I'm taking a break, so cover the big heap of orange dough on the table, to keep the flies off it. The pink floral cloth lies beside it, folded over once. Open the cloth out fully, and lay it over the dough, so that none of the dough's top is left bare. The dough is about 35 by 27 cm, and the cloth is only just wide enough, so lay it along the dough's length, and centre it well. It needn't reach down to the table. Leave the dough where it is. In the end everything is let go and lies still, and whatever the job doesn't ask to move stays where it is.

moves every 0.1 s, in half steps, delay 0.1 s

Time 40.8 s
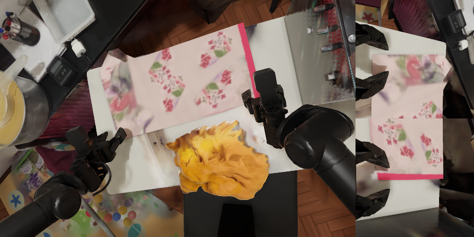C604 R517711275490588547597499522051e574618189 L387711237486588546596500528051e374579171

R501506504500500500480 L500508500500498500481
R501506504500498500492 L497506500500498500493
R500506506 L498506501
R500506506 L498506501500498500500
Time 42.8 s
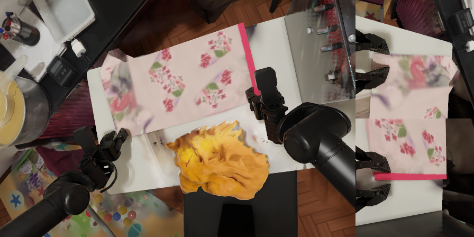C604 R517717277489588546597500523031e574617194 L387718237485588545595500531033e377585170

R501508502 L498506501
R500508500 L498508501
R497506500 L498508501
R494506500 L497508503
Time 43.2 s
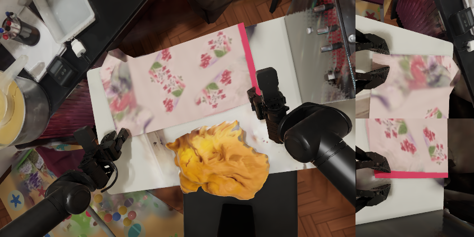C604 R518719277489588546597500523031e574617194 L387719237485588545595500531033e378586170

R494504500 L498506501
R496504501 L500504503
R494506502 L500506503
R496508501 L500508503
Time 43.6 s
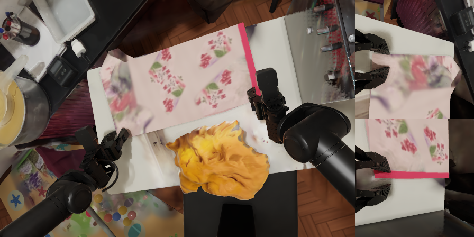C604 R518720277489588546597500523031e574617194 L387720237485588545595500531033e378587170

R494506500 L498508501
R494506500e501496510 L498508501
R500500500 L500500500
R500500500500500500500 L500500500
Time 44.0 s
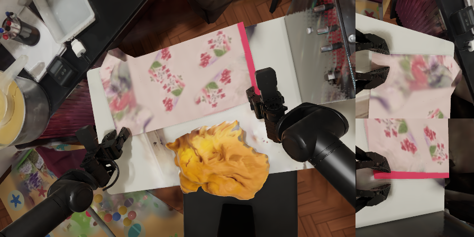C604 R517721277489588547597501523031e573617195 L387721238485588546595500531033e379588170

hold
hold
hold
hold
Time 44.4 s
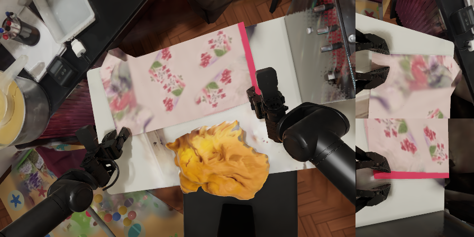C604 R518721278489588547597500522031e574617195 L387721238485588546595500531033e379588170

R499500498500500500469 L499502498500500500467
R499500498500500500469 L499502498500500500467
R502502499500500500477 L495502497500500500475
R505504496499500498493 L499502490498500501488
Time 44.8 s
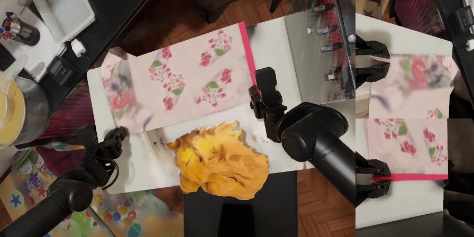C604 R517720278488587547597501522009e573617195 L387720239485587546595500530009e379588171

R505504496499500498492 L501502492498500501492
R503504497499500498492 L502502493498500501492
R503502497 L500502494499500498492
L500502494
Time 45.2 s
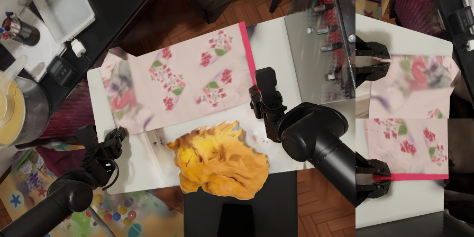C604 R517720278489587547597501522009e573617195 L387720238485587546595500531009e379588170

L500502494
L500502494
L499502496
L499502496
L499502496
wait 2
R505458496500502494492 L500460503500502500492
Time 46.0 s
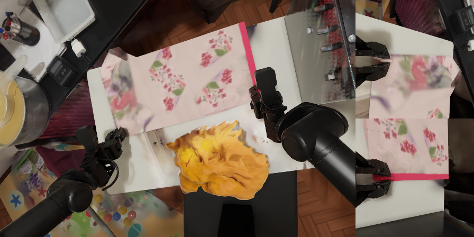C604 R517720278489588547597500522009e574617195 L387720238486588546595500531009e377585171

R508416493504504489492 L499418508500504497492
R506392500506504489492 L499392520505504496492
R509392495505504490492 L501392520506504495492
R516394488506506489492 L506398510503506495492
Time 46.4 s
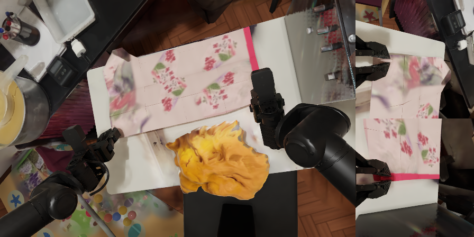C604 R520703274499588548598491520009e577617192 L388703238490588546596496528009e371570174

R520396483505508488492e501506467 L508398509502508496492
R526402475504508489492e496510461 L514402507502510496492
R529404472505510490492 L518406506503510497492
R535412461505510490492 L526412499503508497492
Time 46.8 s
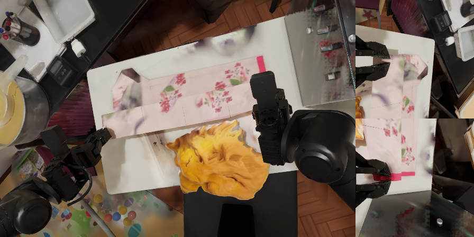C604 R526681267511586549597479514009e579617185 L393681239497588548597492521009e368549181

R540416457505510490492 L529416496502506496492
R526450475503506495492 L517450498
R509484495e490504482 L504480507e504480517
R504496505e488504492 L498496507e502496511
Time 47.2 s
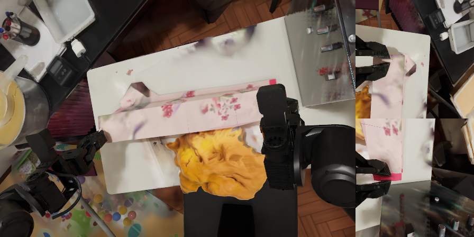C604 R530673262516585550596475511009e579618180 L396673238500588548598490519009e368538185

R501496504 L495498507
R500494506 L495496507
R500494506 L494496508
R500496506 L495496507
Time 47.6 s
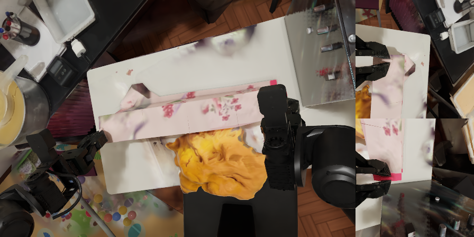C604 R530673262516585550596476511009e578618179 L396673238500588548598490519009e369538186

R501496504 L497498505
R503496503 L495498504
hold
hold
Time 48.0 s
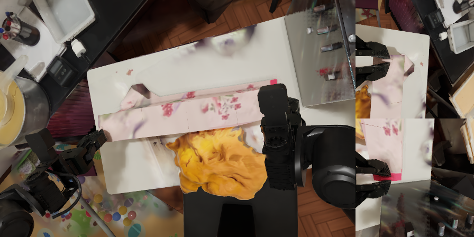C604 R530673263516585550597476510009e578618179 L396673239499587548598490519009e369538186

hold
hold
hold
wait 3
R508500491 L506500495
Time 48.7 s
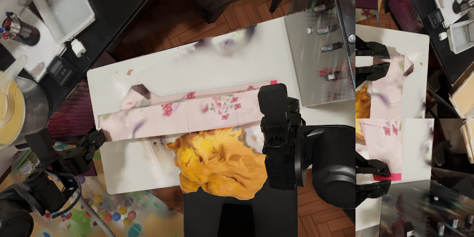C604 R530672263516585550597476510009e579618178 L396673239499587549598490519009e369538186

R515500481500502500492 L513500491500502500492
R522504473 L518502484499504498492
R523504472497502500492e501500465 L520504483
R522504473e494502463 L521502484500502497492
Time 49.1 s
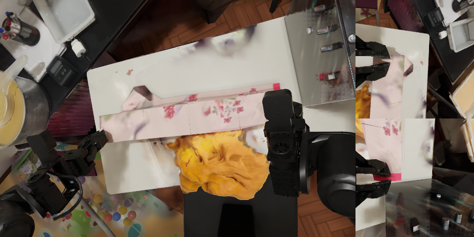C604 R533672259516585550597476509009e580618174 L398673238501587549598490517009e368538186

R522502473499504498492 L518502484
R517502474 L515504484497502497492
R519504476499502498492 L517502483
R520504474 L518500481
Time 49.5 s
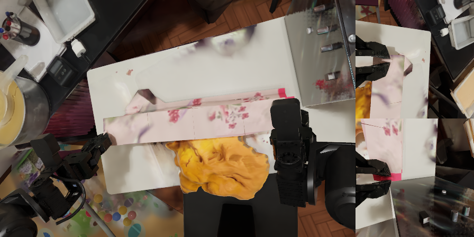C604 R536672254517585549597476507009e580617168 L401673236503587549598488516009e368539185

R520502472497502500492e494496460 L518502479499502498492
R519502470e489498457 L517502480
R516502470498504501492 L517502480499502498492
R518504469 L517502480499502498492
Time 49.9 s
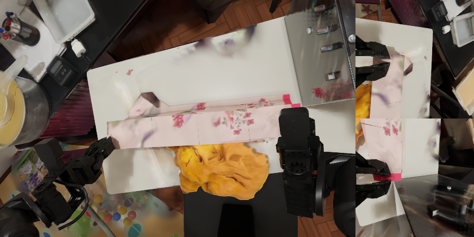C604 R539672249517586548597477506009e580616162 L404673233504587549598488514009e368539185

R517504474499502498492 L515502481497502497492
R516504473e497494466 L517502480
R516502473497502500492e494492463 L517500480499502498492
R515502468 L514502477
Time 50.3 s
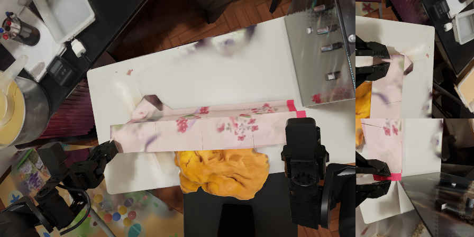C604 R543673245518586547597477505009e582615156 L407673230506587548598486513009e368540185

R515502468498502501492 L514502477499502498492
R518502469 L516502476
R516502467497502500492e501486462 L516502476497502497492
R516502473e493490464 L514502477
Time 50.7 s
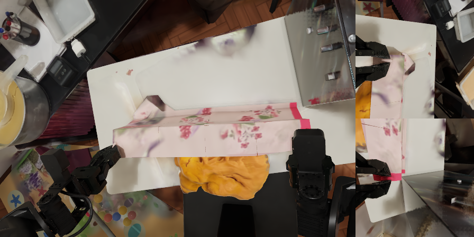C604 R545672239518587547597478504009e583612150 L409673226507588548598486512009e368541184

R513504473497502503492 L513502478
R513504470 L513504473
R515504468497502503492 L515504471497500500492
R514506467e506480468 L515504471
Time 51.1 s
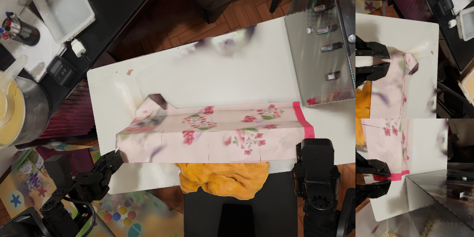C604 R548673233516588545598480503009e584608143 L411673221507588547598486511009e368542184

R515506468497500503492e505480466 L515504474497502497492
R514506467 L513506470
R512504471496502501492 L513504475
R509504468 L510506472497500500492
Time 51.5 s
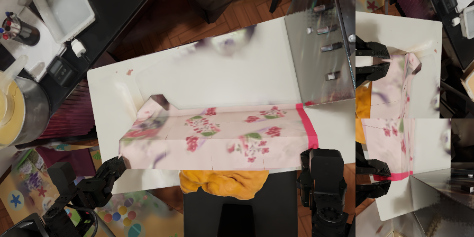C604 R550674229515589544598482502009e586605138 L413674217509588546598485510009e368543183

R508504469497500503492 L509504471
R508506467497500505492 L509506468
R511506467 L511506467497500500492
R510508465497500503492 L511506467
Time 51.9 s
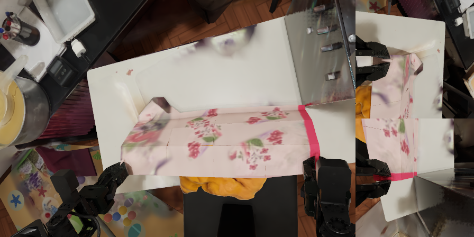C604 R551674223513590542599485502009e590599134 L415675211509589546598485510009e367545182

R510508465 L511506470497500500492
R509506471497500503492 L509506474
R505506469 L508504472497500500492
R504506468498500504492 L505504469
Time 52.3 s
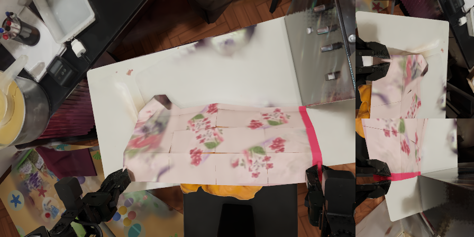C604 R552675218512590542599487501009e593594130 L416676207509589545598485510009e367547180

R501506465497500505492 L504506465497500503492
R504506462495498504492 L504508465
R505506466498498504492 L505506466
R504508465498500504492 L505506466
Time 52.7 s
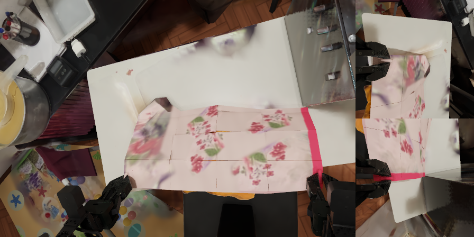C604 R553676213508591541600491501009e596588127 L416677201508589544599487510009e367549178

R504508465495500504492 L505506469
R502508466497500505492 L505508469497500503492
R502510469498500507492 L505510469
R503514463497500505492 L505512466
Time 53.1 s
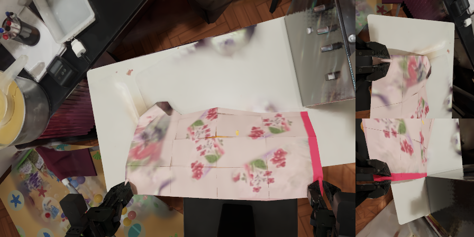C604 R553678207504591541600495500009e599581124 L417678195506590544599488510009e367552176

R503516463497500505492 L505512466497500503492
R503516463495500507492 L505512466
R504514465495498507492 L506512468
R502510472 L505510475
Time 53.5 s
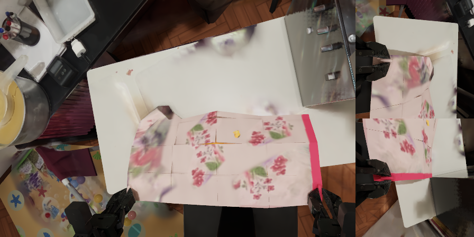C604 R554680201500592539600500501009e600576122 L417681190505590543599489510009e367555173

R501518480498500504492 L505516485498500504492
R498528489501500507492 L505524493
R496532490502500506492 L509530498501500504492
R496532490501500507492 L508530501
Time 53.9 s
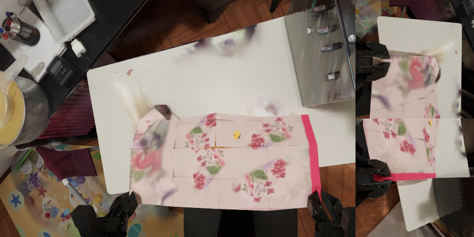C604 R554684200497591541600503501009e601574121 L417685188503591542599493510009e368559170

R494532490501500507492 L508528501501500504492
R495532491501500507492 L507528502502500506492
R494526490501500507492 L507524502
R492526494 L511522504503500500492
